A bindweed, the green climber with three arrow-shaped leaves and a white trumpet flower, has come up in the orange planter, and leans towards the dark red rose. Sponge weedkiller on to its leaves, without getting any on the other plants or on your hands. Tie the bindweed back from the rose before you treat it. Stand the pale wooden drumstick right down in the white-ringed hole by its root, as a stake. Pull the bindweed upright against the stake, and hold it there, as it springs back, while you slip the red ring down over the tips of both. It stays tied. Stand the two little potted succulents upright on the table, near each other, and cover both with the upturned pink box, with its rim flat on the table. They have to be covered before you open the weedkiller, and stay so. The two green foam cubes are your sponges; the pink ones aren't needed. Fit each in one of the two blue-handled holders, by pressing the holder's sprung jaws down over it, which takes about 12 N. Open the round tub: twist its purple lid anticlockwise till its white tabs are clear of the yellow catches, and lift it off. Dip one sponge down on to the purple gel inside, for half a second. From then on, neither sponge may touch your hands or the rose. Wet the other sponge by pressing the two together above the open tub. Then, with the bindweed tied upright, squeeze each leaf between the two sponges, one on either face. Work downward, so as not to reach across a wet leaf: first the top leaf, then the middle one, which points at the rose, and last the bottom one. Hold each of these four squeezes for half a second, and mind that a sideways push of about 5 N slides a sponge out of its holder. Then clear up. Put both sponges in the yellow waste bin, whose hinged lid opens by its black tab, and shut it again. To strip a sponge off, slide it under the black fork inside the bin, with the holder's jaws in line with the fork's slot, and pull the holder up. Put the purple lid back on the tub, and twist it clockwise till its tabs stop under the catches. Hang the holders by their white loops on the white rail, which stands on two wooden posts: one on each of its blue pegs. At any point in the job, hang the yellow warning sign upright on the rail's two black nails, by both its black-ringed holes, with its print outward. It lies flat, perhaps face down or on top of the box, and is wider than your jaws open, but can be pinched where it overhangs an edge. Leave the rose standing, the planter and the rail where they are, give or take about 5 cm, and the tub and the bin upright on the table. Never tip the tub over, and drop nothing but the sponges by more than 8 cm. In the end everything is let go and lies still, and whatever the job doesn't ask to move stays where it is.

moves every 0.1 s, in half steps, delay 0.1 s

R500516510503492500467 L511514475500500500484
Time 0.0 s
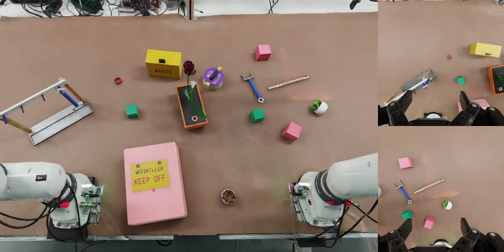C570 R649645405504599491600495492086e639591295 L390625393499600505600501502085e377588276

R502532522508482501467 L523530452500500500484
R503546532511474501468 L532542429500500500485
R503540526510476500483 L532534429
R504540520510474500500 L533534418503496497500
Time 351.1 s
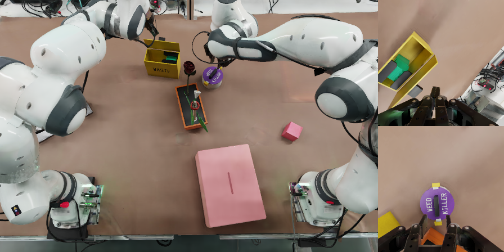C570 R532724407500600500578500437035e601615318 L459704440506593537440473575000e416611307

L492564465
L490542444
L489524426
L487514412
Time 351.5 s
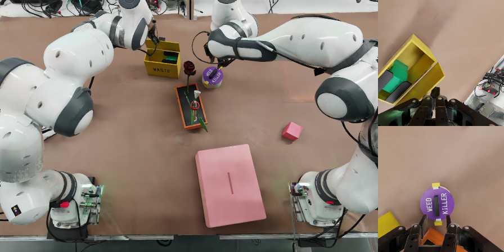C570 R532724407500600500578500437035e601615318 L458714438504592538440472575000e419613307

L485516403
L482520400495498497500e479454447
L483520413495498497500e481460456
L486518426496496495500
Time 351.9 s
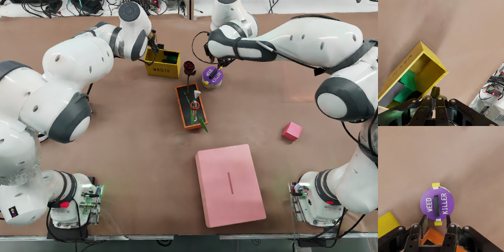C570 R532724407500600500578500437035e601615318 L457718430504592539441471575000e419610303

L491510445496498495500
L491504458496498495500
L491462461495498494500
L492422460496498493500
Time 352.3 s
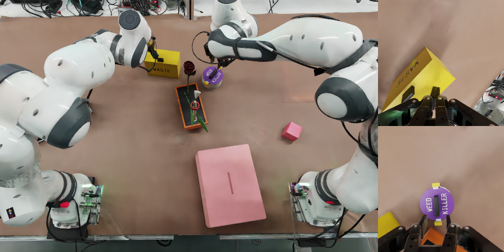C570 R532724407500600500578500437035e601615318 L457721426503592539441470575000e420609300

L493390454495498494500
L491374442493498495500
L487370438492498496500
L487374438492498496500e418434441
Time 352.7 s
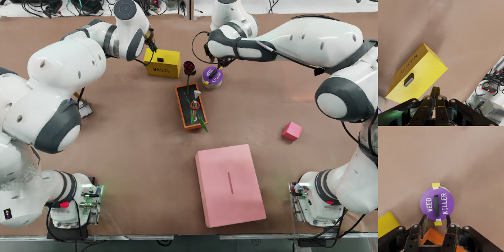C570 R532724407500600500578500437035e601615318 L457706425504591541441469575000e416604296

L485418445492498496500e435450455
L486458452492498496500
L488496461493498498500
L486514467493498501500
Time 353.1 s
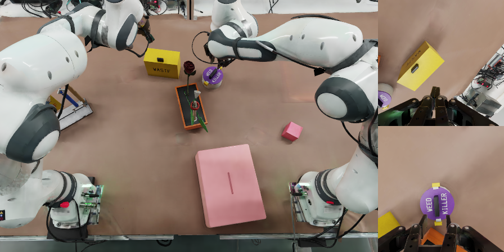C570 R532724407500600500578500437035e601615318 L457691422506592540440471575000e410599290

L487514469493498501500
L490510472
L490508472
L490508472
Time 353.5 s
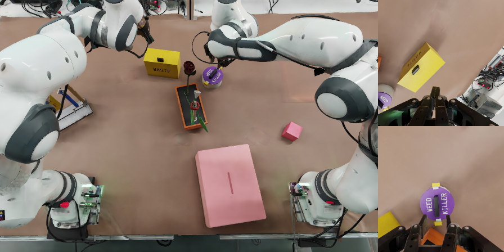C570 R532724407500600500578500437035e601615318 L456692421506592539440472575000e410599290

L490508472
L490508472
L491508474
L492504475
L498500478
L499498483
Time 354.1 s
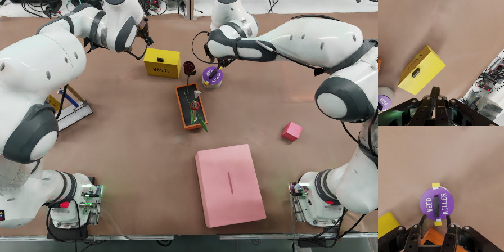C570 R532724407500600500578500437035e601615318 L455694420504592538440472575000e409598289

L500498484
L500498484
L500498484
L500498484
L500498484
L500498484
L501498486
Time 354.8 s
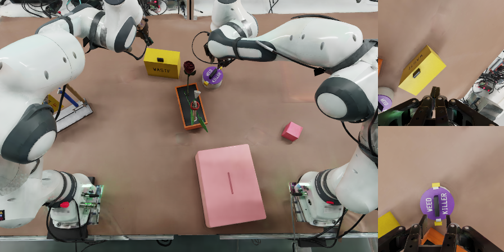C570 R532724407500600500578500437035e601615318 L455694420504592538440472575000e408598289

L500496490
L499498496
hold
hold
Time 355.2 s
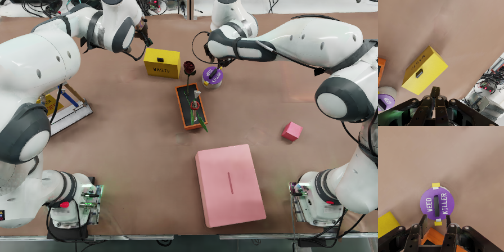C570 R532724407500600500578500437035e601615318 L455693418506593537440474575000e406597289

hold
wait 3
L498500504
L498502504501500502540
L498500504501500502540
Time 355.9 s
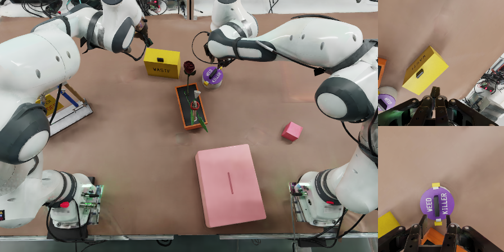C570 R532724407500600500578500437035e601615318 L455693418506593537440474575000e406597289

L498502504500500500540
L500502503500500500540
L500502503500500500540
L500500503500500500533
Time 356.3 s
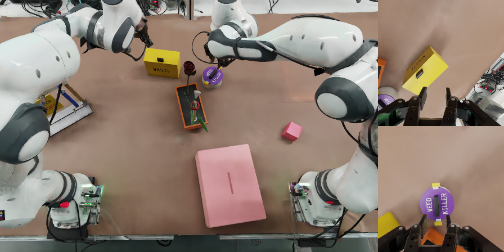C570 R532724407500600500578500437035e601615318 L455693418505593537440474576043e406597289

L500500503500500500522
L500500503500500500509
hold
hold
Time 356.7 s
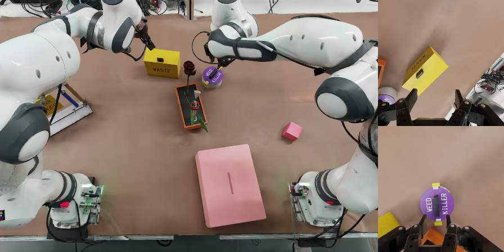C570 R532724407500600500578500437035e601615318 L455693418505593537440474576070e406597289

hold
hold
hold
hold
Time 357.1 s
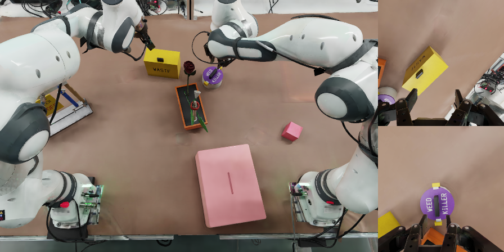C570 R532724407500600500578500437035e601615318 L455693418505593537440474575070e406597289

hold
hold
hold
hold
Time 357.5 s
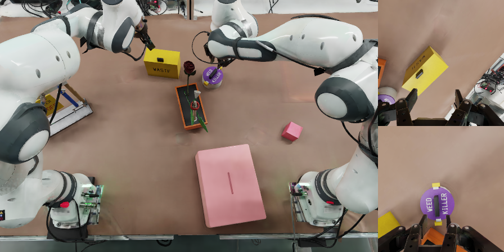C570 R532724407500600500578500437035e601615318 L455693418505593537440474575070e406597289

hold
hold
hold
hold
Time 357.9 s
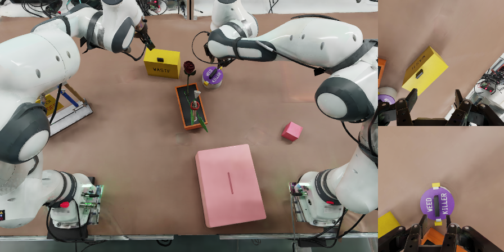C570 R532724407500600500578500437035e601615318 L455693418505593537440474575070e406597289

done
